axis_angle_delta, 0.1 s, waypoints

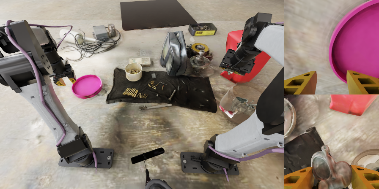R 350 -356 164, 44 -23 -87, -51 -86 -3, 40. L 330 408 69, -1 0 -100, 42 -91 0, 36. Camera -107 5 553, 61 4 -79, 5 -100 -1

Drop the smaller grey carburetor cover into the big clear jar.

right position: -6.8 -5.3 1.0; rotation: 0.24 0.68 -0.69 8.9; gripper: 0.0
left position: 0.0 0.0 0.0; rotation: -0.73 0.44 0.53 0.3; gripper: 3.5
